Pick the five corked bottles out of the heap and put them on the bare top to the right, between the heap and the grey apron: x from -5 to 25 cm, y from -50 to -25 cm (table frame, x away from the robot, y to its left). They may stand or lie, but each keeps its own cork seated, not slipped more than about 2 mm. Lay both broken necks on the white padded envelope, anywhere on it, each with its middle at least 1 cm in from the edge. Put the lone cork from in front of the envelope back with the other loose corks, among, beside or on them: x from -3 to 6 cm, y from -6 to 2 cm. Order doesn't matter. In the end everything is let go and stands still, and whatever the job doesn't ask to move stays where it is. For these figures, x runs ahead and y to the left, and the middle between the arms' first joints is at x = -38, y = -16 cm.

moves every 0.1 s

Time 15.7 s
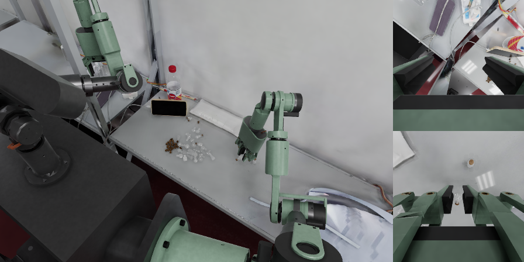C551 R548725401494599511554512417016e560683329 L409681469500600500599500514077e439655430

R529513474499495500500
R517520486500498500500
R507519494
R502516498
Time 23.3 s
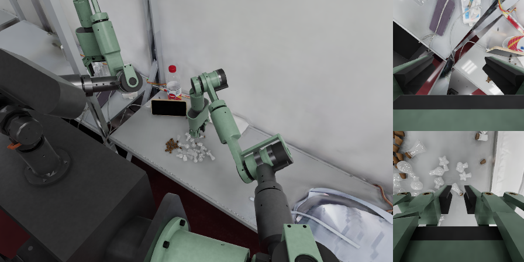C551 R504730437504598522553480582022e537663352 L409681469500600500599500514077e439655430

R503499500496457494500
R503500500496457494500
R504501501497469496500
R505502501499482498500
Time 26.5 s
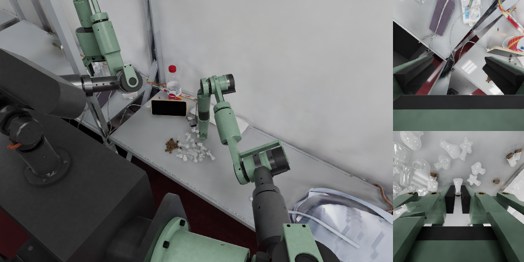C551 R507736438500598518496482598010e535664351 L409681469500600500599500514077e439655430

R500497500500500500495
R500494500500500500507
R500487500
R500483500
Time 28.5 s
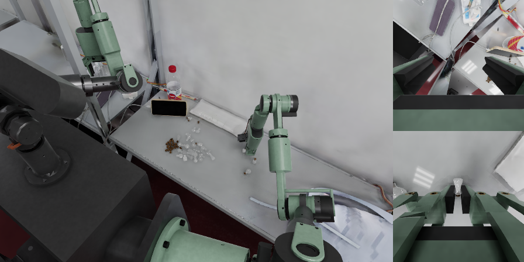C551 R554735418502598518506482598010e564680332 L409681469500600500599500514077e439655430

hold
hold
R499500500500501500518
R500500500500501500518
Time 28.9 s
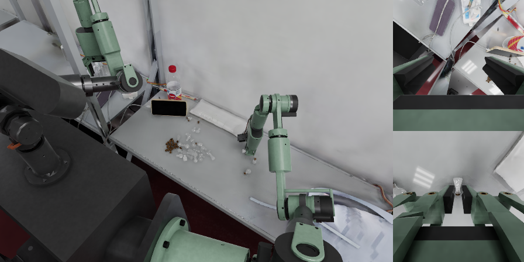C551 R554735418502598518506482598019e564680332 L409681469500600500599500514077e439655430

R500497500500500500514
R500495500
R500491500
R500487500
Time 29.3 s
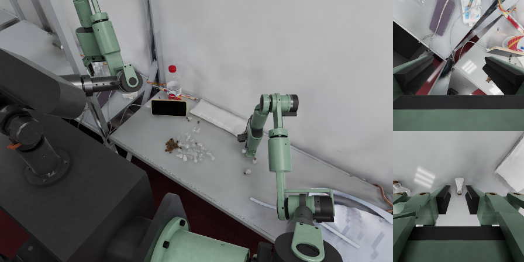C551 R553734417501599517506483598027e564680333 L409681469500600500599500514077e439655430

R493481501500501502500
R486474503500501504500
R466482508498501512500
R448491513497502519500e475491517
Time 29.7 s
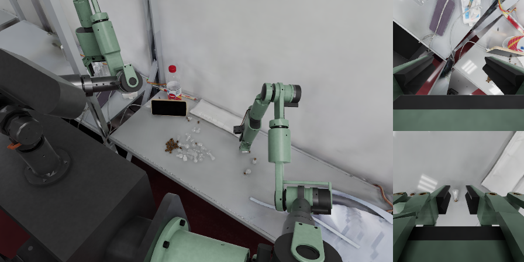C551 R543726419489598515510486599027e561676337 L409681469500600500599500514077e439655430

R440495515497502521500e472492515
R437498514496502521500
R437499513496502521500
R438498514496502521500
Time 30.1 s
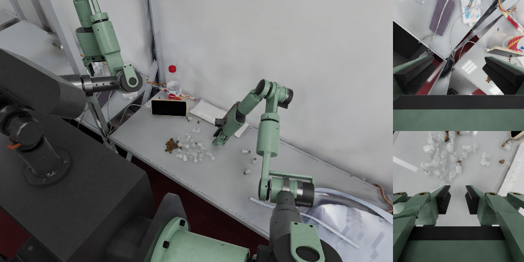C551 R516725424459591510515496599027e550673343 L409681469500600500599500514077e439655430

R449504512497501515500
R459509510498500509500
R477512505499500504500
R492512501
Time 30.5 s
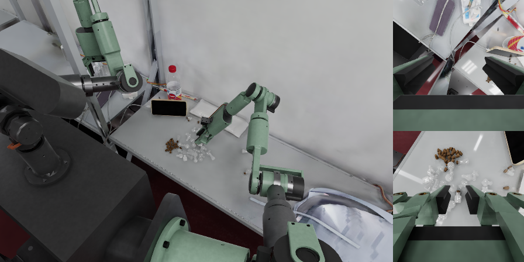C551 R502728428448585508516500599027e545670345 L409681469500600500599500514077e439655430

R499508500
hold
hold
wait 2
R500503498
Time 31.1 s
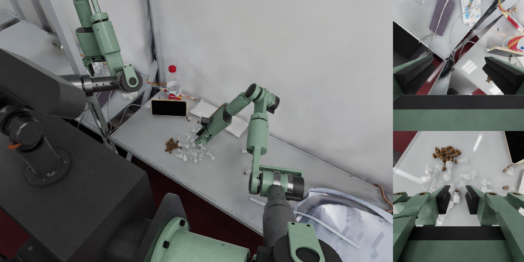C551 R502729428448585508516500599027e544670345 L409681469500600500599500514077e439655430

R501505496
R501509496
R500511499
R500510500
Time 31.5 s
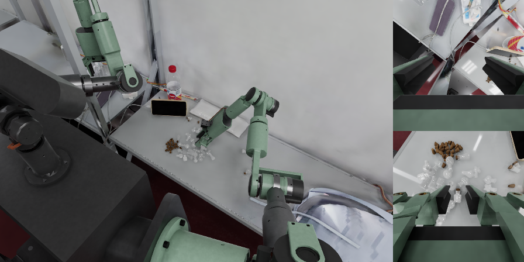C551 R502733428448585508516500599027e544672344 L409681469500600500599500514077e439655430

R501507500
R500504500
R500503500
hold
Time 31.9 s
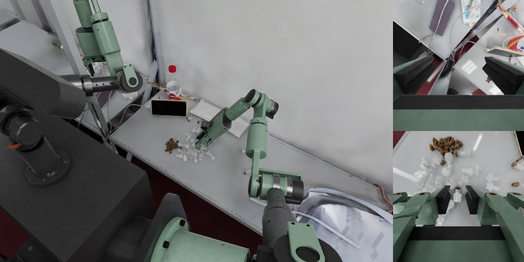C551 R502735428448585508516500599027e544672344 L409681469500600500599500514077e439655430

hold
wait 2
R500499500500500500495
R500499500500500500495
R500500500500500500495
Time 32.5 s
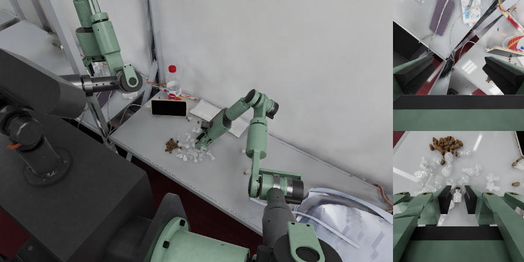C551 R502735428448585508516500599022e544672344 L409681469500600500599500514077e439655430

R500499500500500500494
R500499500500500500495
R500500500500500500494
R500500500500501500494
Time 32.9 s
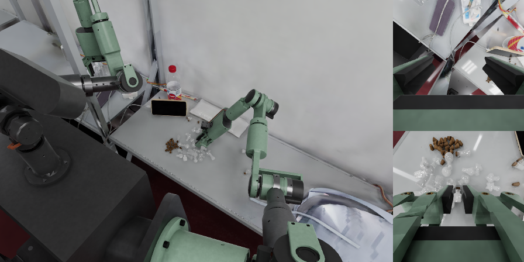C551 R502735428448585509516500599015e544672344 L409681469500600500599500514077e439655430

R500500500500500500495
R500500500500500500495
R500499500500500500495
R500497500500500500495
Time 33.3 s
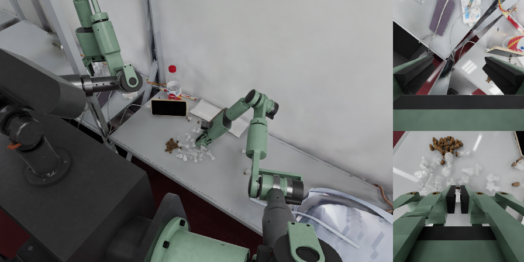C551 R502734428448585509516500599005e544672344 L409681469500600500599500514077e439655430

R500494500500500500495
R500488499
R500483500
R508480496500504500500
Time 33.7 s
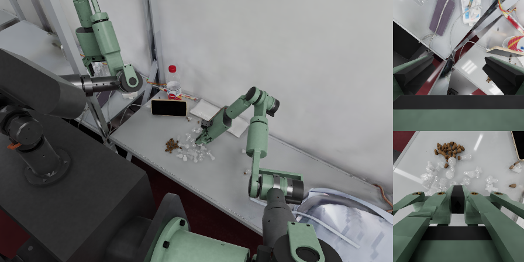C551 R503729427448585509517500599000e545673343 L409681469500600500599500514077e439655430

R517478492499507499500
R534487484499517497500
R548497475499527497500
R554502470500529498500e518541451
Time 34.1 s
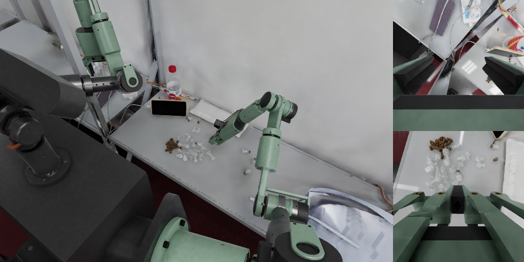C551 R519724420456587523546500589000e549684332 L409681469500600500599500514077e439655430

R556503469501530499500e517536449
R553505470501529501500
R550507472502528502500
R534515480502518502500
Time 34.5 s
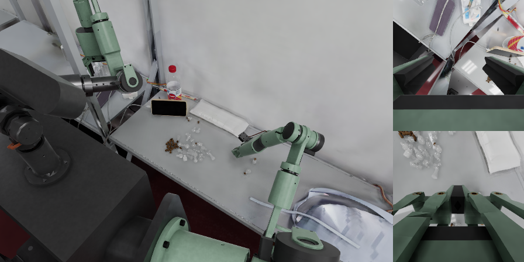C551 R540726408468586541578500562000e553696313 L409681469500600500599500514077e439655430

R519522488501508501500
R508520494
R501516498
R500511500
